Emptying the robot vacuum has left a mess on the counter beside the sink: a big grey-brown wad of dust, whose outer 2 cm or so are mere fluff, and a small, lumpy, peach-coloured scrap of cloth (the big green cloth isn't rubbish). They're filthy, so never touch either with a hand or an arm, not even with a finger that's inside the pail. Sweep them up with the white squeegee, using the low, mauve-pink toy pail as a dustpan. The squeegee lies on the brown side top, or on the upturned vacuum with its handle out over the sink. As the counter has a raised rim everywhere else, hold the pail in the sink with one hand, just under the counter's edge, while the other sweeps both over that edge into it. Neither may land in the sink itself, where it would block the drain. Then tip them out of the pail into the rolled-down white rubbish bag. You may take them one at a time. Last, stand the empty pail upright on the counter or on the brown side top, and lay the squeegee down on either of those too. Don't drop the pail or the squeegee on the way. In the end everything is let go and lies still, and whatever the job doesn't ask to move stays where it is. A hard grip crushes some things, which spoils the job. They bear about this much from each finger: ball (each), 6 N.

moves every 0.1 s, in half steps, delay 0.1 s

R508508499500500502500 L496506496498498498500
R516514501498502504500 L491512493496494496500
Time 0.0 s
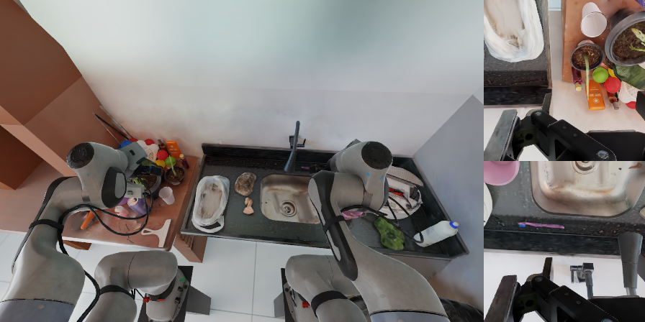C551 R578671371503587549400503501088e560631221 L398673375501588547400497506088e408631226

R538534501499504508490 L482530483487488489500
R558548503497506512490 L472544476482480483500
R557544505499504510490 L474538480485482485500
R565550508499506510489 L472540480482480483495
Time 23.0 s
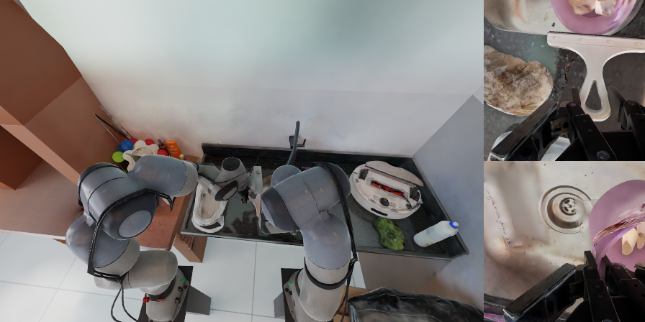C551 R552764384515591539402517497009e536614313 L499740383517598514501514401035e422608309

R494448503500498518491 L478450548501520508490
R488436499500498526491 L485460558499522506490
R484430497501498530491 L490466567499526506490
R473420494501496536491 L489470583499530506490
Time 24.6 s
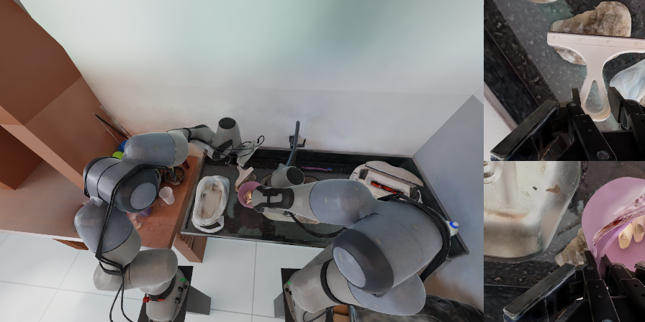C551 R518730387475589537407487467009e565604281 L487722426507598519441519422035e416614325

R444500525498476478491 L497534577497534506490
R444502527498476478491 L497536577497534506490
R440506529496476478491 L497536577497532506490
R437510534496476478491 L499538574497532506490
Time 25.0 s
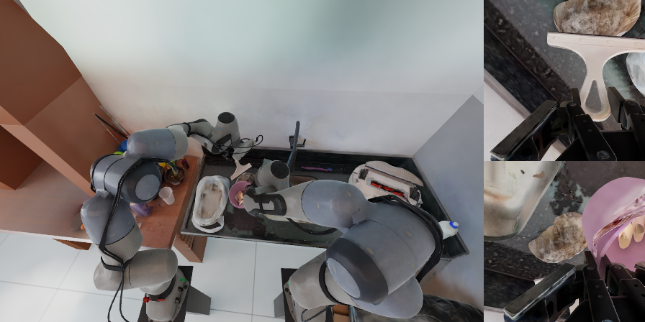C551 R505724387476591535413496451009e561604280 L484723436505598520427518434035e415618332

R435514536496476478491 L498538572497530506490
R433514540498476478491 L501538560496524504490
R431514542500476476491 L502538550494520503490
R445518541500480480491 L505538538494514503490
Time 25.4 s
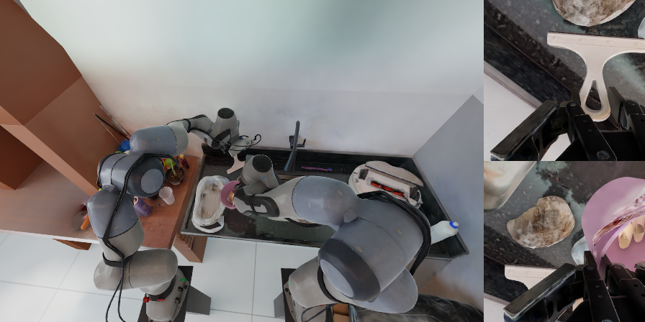C551 R492720388479592533423505436009e558604282 L483723445505598521418516445035e415622338

R448516545508482477491 L506536524494508501490
R448514547516480474491 L507534515494504501490
R448512549521478470491 L507534509494502499490
R444510547525478470491 L507532507494502499490
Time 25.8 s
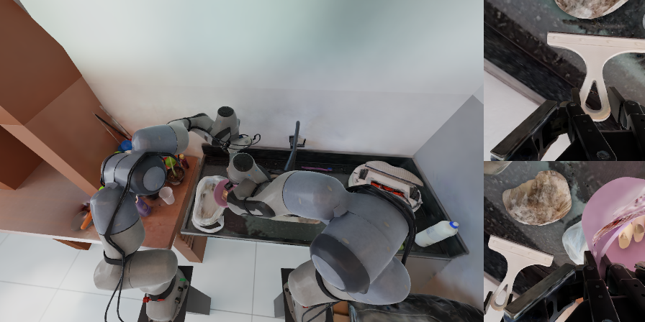C551 R482716390486591538435520427009e554604285 L483724448505598522415515449035e415624340

R444508549525478470491 L505532508494502499490
R442506551526478472491 L505532508494502499490
R442506551526476472491 L505530508494500499490
R440508551528476473491 L505524506
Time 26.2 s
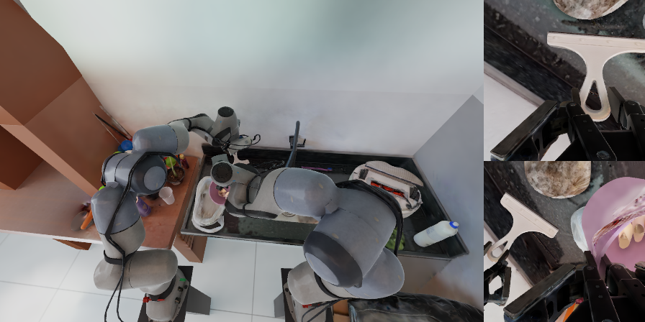C551 R472711393494585553452543424009e551604288 L483725448505598520415515449035e415625341

R442516545530478475491 L504514504
R445522537530478477491 L502502502
R452534522532480479491 L500494500
R457540512535482483491 L498490498
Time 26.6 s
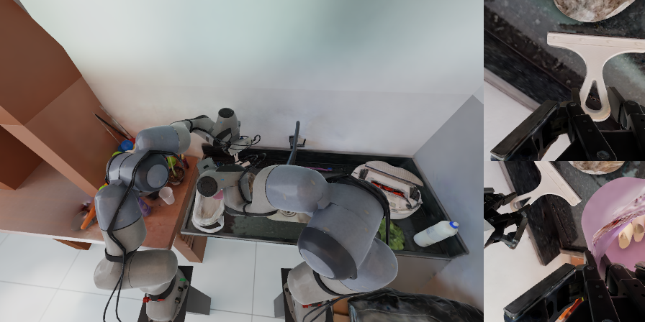C551 R463707397497573568470565430009e548605291 L484729449506598518415515449035e415628344

R460546502537484485491 L498492496
R463550495539484486491 L495494494
R465552491539482486491 L495496494
R469558489539482486491 L495496494
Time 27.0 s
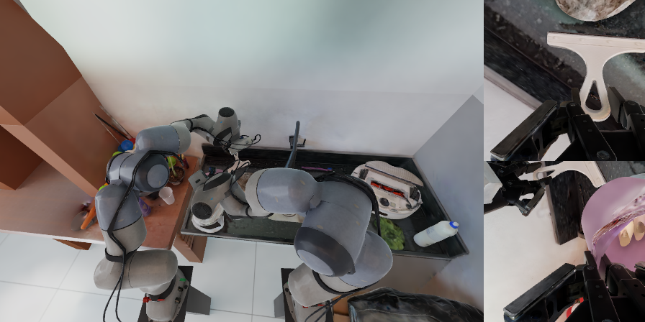C551 R457705396494554584483583446009e545606294 L484728449506598518415515449035e415628344

R475562486537482487491 L495496494
R476564484537482487491 L495496494
R476564482537482485491 L495496494
R476566482537482485491 L495496494
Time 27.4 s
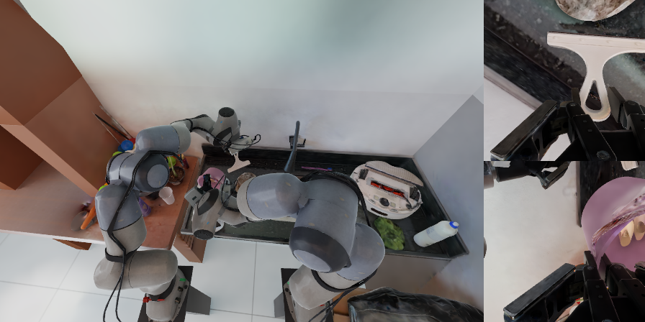C551 R451705393489531595494595469009e541608297 L484728449506598519415515449035e415628344

R478568476539484484491 L495498494
R479572472539486484491 L495500494
R484578461539490484491 L497502494
R488582455539494484491 L497504494
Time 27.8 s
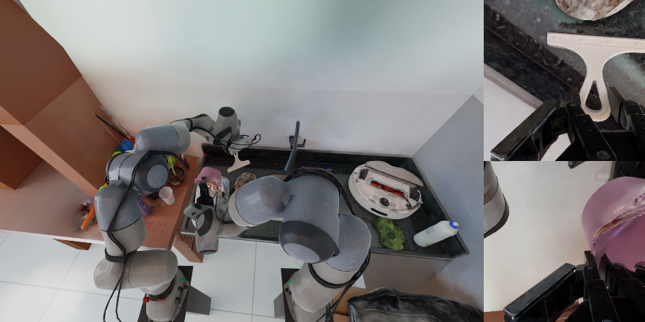C551 R447704388482505598503600495009e534611302 L484727449505598519415514449035e415627343

R492584453537496487491 L498504496
R494584458531498487491
R497584470525498488491
R503578490513500491491
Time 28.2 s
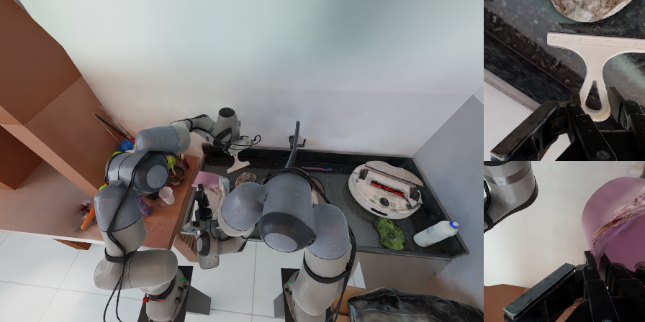C551 R444706379480482596507598520009e523618308 L483728448505598518415513449035e415627343

R504574498509500491491
R504568504507500491491
R504566502507500491491
R504568500507502489491
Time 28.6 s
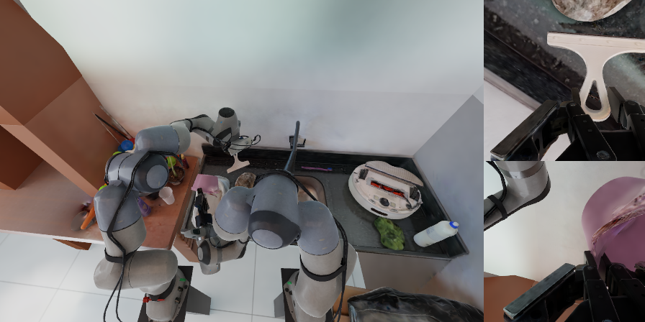C551 R443707376480472594509595530009e517623311 L483728448505598519415514449035e415627343

R504572500505502490491
R502572500505502490491
R502574500505502488491
R503572506503502488491
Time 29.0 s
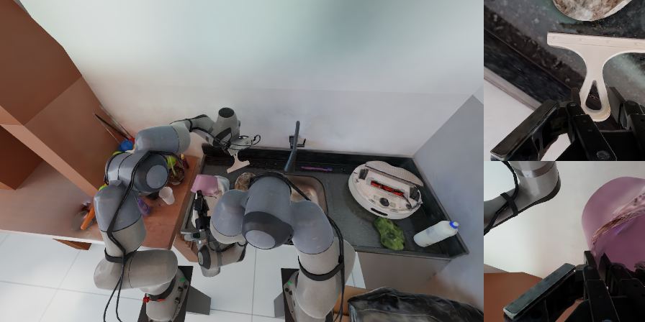C551 R443707373480466592509593536009e513626312 L483728449505598519415514449035e415627343

R505570512499502488491
R505568516495502488491
R508566517493502489491
R508564517493502489491
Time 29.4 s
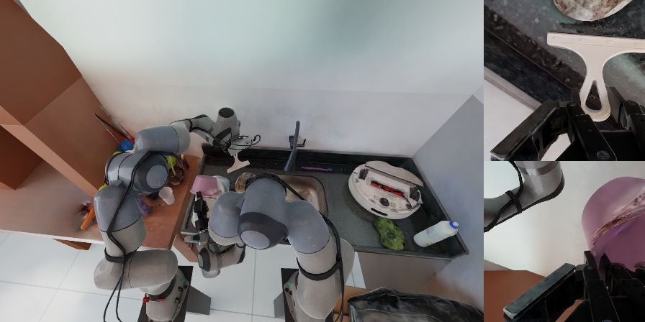C551 R442708372480463591510591539009e510629312 L483728449505598519415514449035e415627343

R508564517493500489491
R507562515493500491491
R505550514493500493491
R503534510494502497491
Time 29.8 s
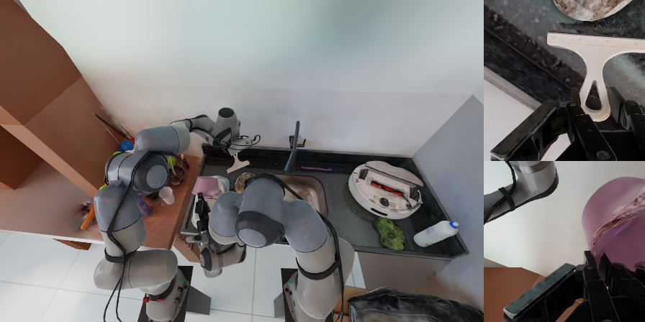C551 R443713373479465591513591539009e509631314 L483728449505598519415514449035e415627343

R501514506
hold
R498492500
R500490498
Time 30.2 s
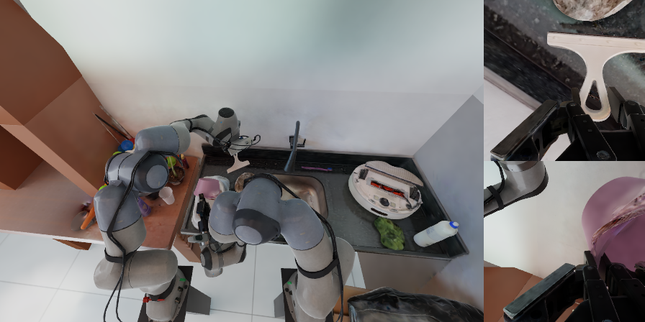C551 R443717374479466592514592537009e508633316 L483728449505598519415514449035e415627343

R502492496
R504492496
R504492498
R504492498
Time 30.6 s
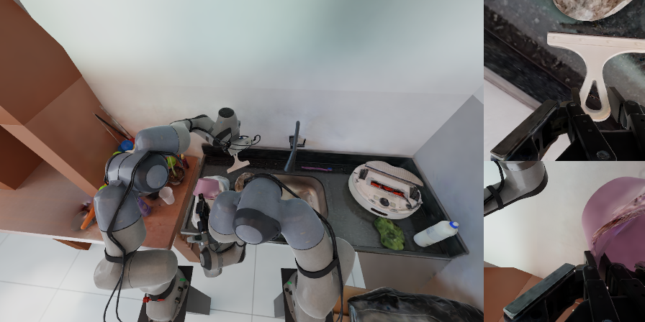C551 R443717374479467592514592536009e508633316 L483728449505598519415514449035e415627343

R506492499
R506494497
R506496497
R506498497
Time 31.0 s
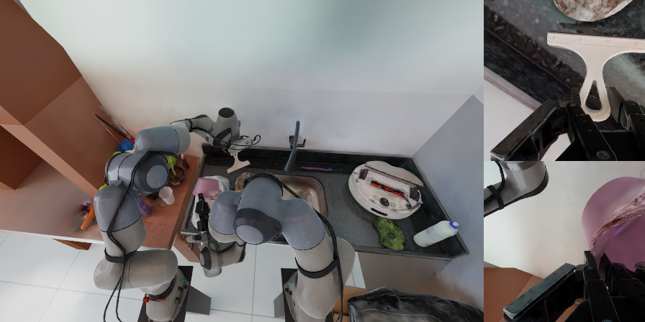C551 R443716374479467592514592536009e509632316 L483728448505598519415514449035e415627343

R506500497
hold
hold
hold
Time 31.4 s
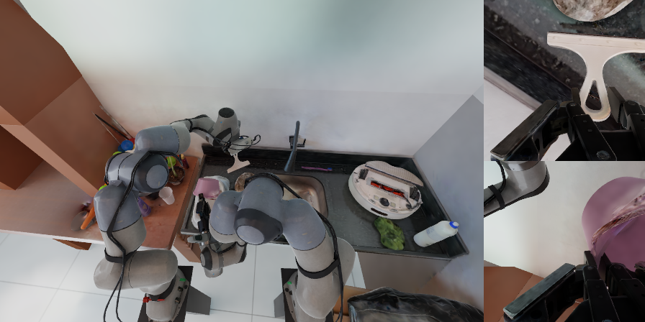C551 R443716374479467592514592536009e509632315 L483728448505598519415514449035e415627343

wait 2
R504500504496502502491
R509498507494502505491
R519494514483506512491
R528490520475508516491
R540486525466512525491
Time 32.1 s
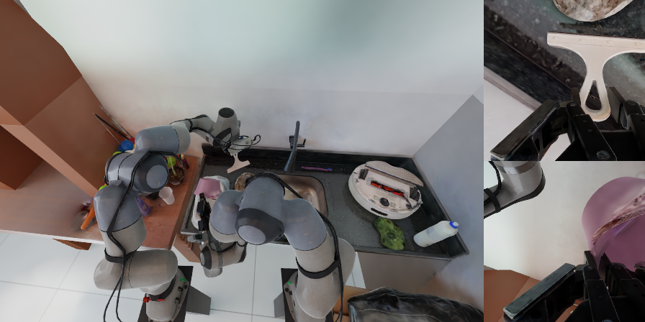C551 R445717375481471594514594532009e511630315 L483728448505598519415514449035e415627343

R549480528460512528491
R553476529457514532491
R557474529457514532491
R557472529457514534491
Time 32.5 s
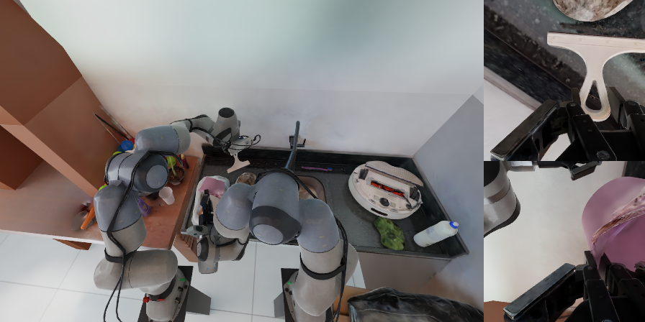C551 R451716379491490599504599511009e520622312 L483728448505598519415514449035e415627343

R557474529459514534491
R557476529459516534491
R555476529459516534491
R553474529459516534491
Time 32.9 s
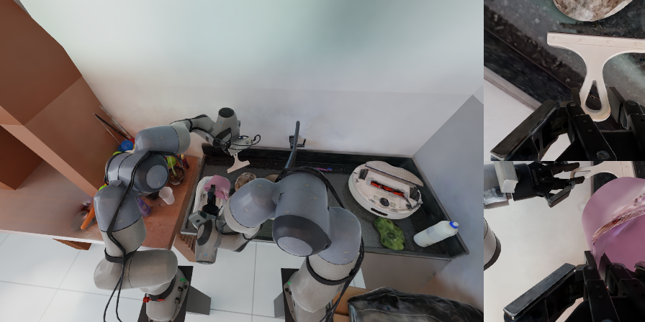C551 R459714384499513599490599487009e532612303 L483728448505598519415514449035e415627343

R551474530459516534491
R553472529461518534491
R555472531461518532491
R569478530464522527491 L500514500
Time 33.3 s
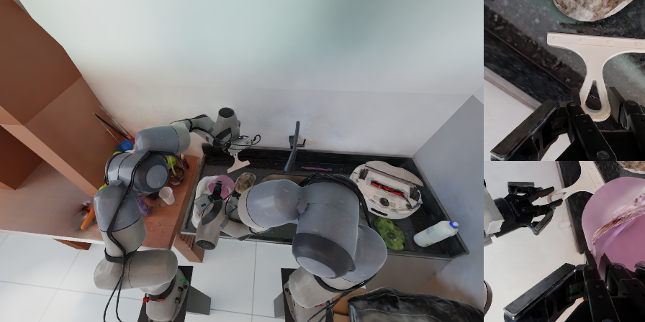C551 R466712388503536593473590466009e542607293 L483728448505598519415514449035e415627343

R581484529468526525491 L500528502
R592496522476530522491 L500540502
R598504515482532520491 L501548508
R591508510485530515491 L501552512
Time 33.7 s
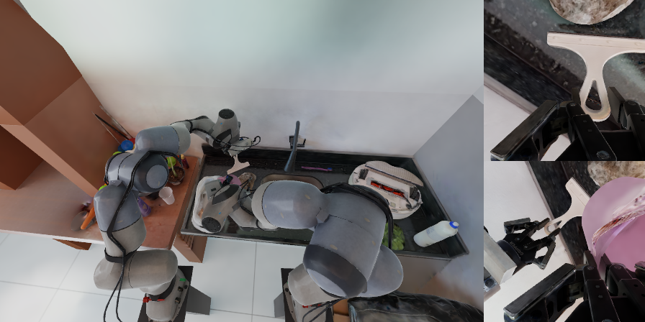C551 R478711391509553585456578456009e548605285 L483730447505598518415514449035e415627343

R591514506487530513491 L501550516
R591516506489530511491 L502548518
R595520506491532511491 L502544518
R569512506495524509491 L504534518504502504490
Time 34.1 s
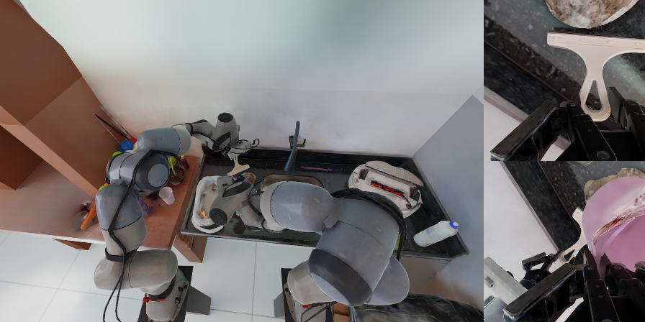C551 R491715391518559578445572458009e551604282 L483736447507598517416514448035e415628345

R569516504495524509491 L505524514504502504490
R573520504497526508491 L509516509507502505490
R585528503495530510491 L510512505507502505490
R569522504497524508491 L509510505507502505490
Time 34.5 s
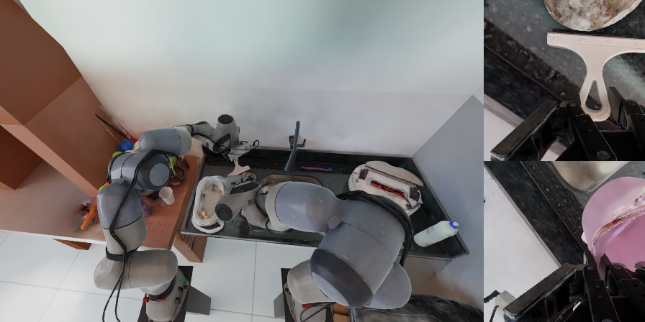C551 R502719391525563574438569462009e552604281 L483738446507598516416514448035e415629346

R573524504497524508491 L510510501507506505490
R574526501497526510491 L510508499507508505490
R584530501497530510491 L514508495507510505490
R568522502499526508491 L512506495507510505490
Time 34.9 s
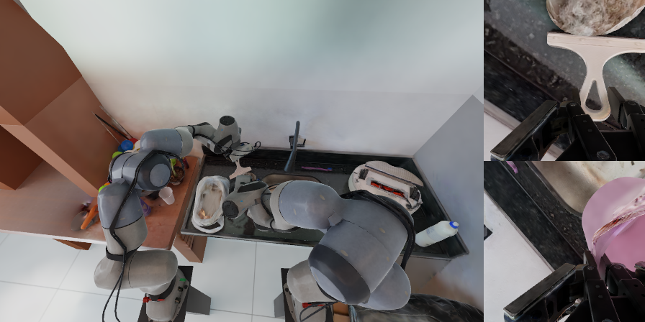C551 R513724390532566568432566468009e552604281 L486739445508598516416515449035e416629346

R570524502497526508491 L516502495507514505490
R572528502497526510491 L518500494507516505490
R583534503497530510491 L522498494507520505490
R569528504497524508491 L516498497507520505490
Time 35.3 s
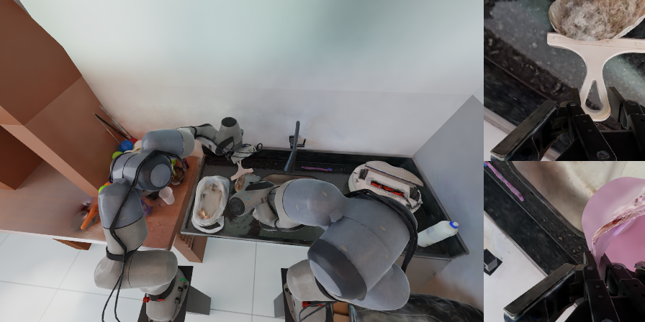C551 R524728389538568563427563475009e553604282 L489739443508598515414515451035e416629346

R569532504497526508491 L518500494509522505490
R571538504497526510491 L517500492509522505490
R579546503495530512491 L521500490507524507490
R561540505497522510491 L513500493507520507490
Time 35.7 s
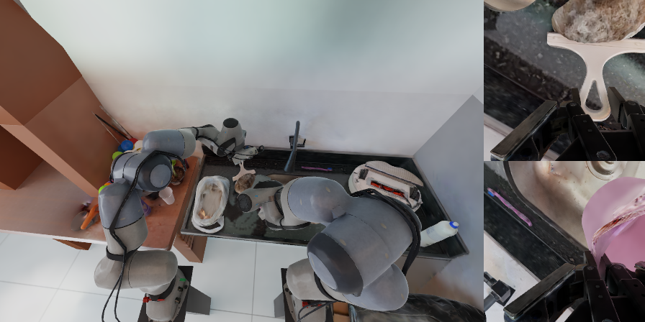C551 R535733388542571556422560483009e554604283 L492739440510598515411516457035e417629345

R559550507497524512491 L515498493507520507490
R559558507497524516491 L515498491507522507490
R563566508497526516491 L517498488507524507490
R569576508496528520491 L519498484509524507490
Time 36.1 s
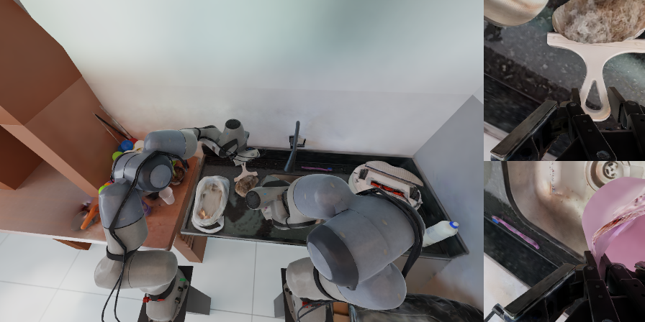C551 R544737386544575551417554491009e555604285 L495739438511598514408516463035e418629345

R571584506496528522491 L520500482509524505490
R563580506496526522491 L519498484509524505490
R563584504496526524491 L520498478509526507490
R565584504496528524491 L522496476509526507490
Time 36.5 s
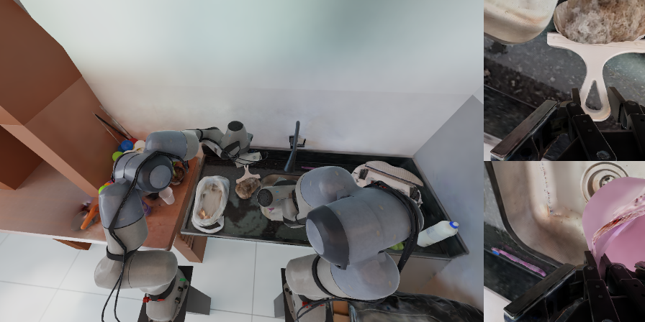C551 R554746385541580544410545502009e557604292 L500740434513598513406516471035e418629345

R555572509498524520491 L523494470509528507490
R545560514497520514491 L523494468509528507490
R528542522499512508491 L521494466509528507490
R516530525500506504491 L519494466509526505490
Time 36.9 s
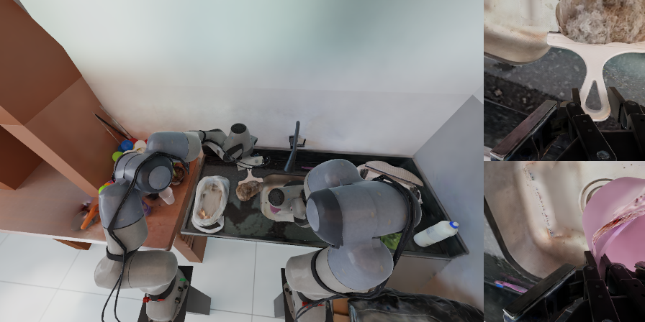C551 R561754382537585538407535511009e559605299 L504740429514598512403516480035e419628344

R510520525 L519494464510526505490
R508518523 L519494464510526505490
R510516523 L517494462509524505490
R510516523 L515494465509524505490
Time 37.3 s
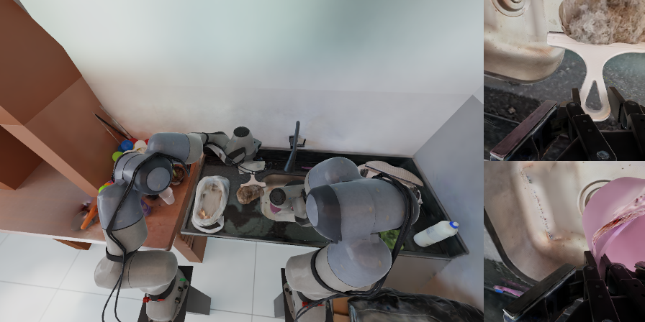C551 R561756383536585538407534513009e559606301 L509740422515598511402516489035e419627343

R510516519 L508494475509520505490
R507516513 L504492482509518505490
R505512508 L503492486509516505490
R502506502 L503492488509514505490
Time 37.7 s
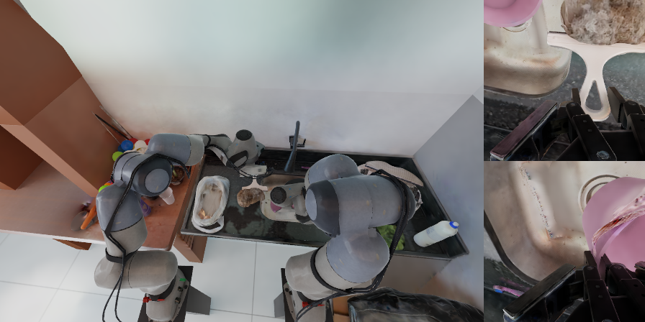C551 R562757385536585538407533513009e560607304 L511740417515598510401516496035e420626341

L503492488508514503490
R500494498 L501492492508512503490
R502492498 L501492492508512503490
R502490498 L501492492508512503490
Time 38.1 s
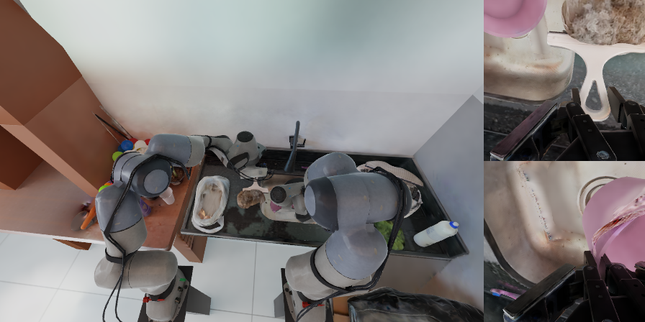C551 R562759386536586537407533513009e560607307 L513740414516598510401516499035e420625340

R502490498 L501492492508512503490
R502492498 L500492496508510503490
R502492498 L498490502508510503490
R500492498 L497490506508508503490
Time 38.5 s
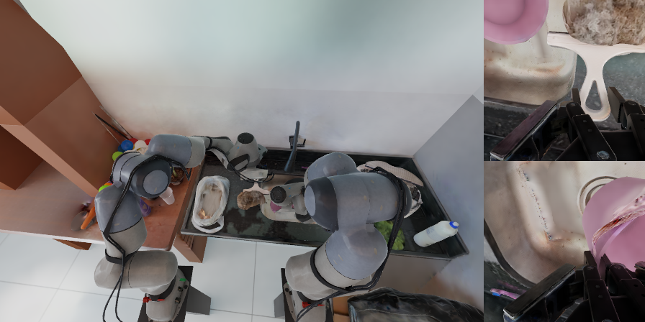C551 R562759386536586537407534513009e560607307 L513740412516598510401516501035e420624340

R500492498 L497490508508508503490
R500492496 L497490506508508503490
R500492496 L497490506508508503490
R499496494 L495492507508506503490
R497498494 L495494507506504503490
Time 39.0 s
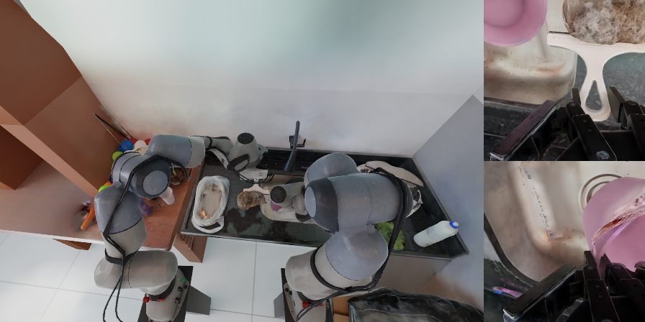C551 R563758386536585538407534513009e560607306 L514740412516598511401516503035e420624339

R498500496 L494498505504502504490
L496502504
L498504504
L500504504
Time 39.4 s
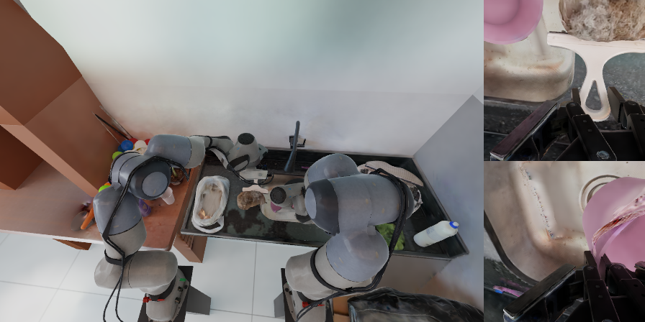C551 R563757385536585538407534513009e560607305 L513739413515598513401514505035e421623338

L500504502
hold
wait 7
R494500501 L497498514498492500490
R488500501500504502491 L490496527498484500490
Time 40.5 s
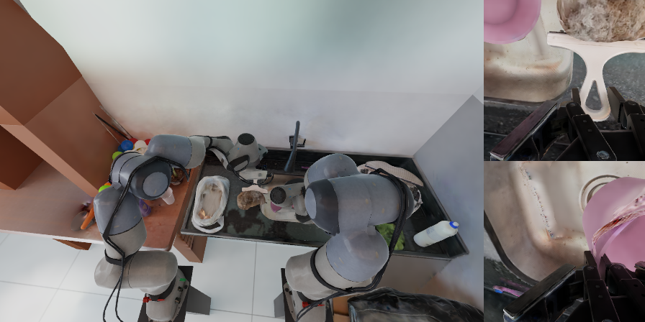C551 R562757385536585538407534513009e560607305 L512739413514598513401514505035e421623338

R478498504502506502491 L478492544496468500490
R470498505502508502491 L469488557496456500490
R464496507504508502491 L462488548494450501490
R463494509504508504491 L459486534494446501490
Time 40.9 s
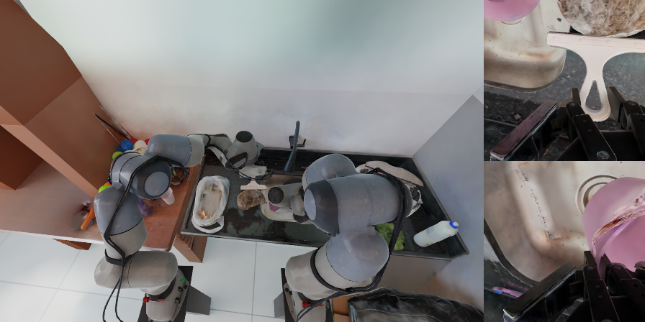C551 R560757385537585538407533515009e559607305 L509738419513598515401514490035e421623338

R463494511504508504491 L457486518494446499490
R463494511504510504491 L455484508494444501490
R463494511504510504491 L447482497496444500490
R463494511504510504491 L442484485494442501490
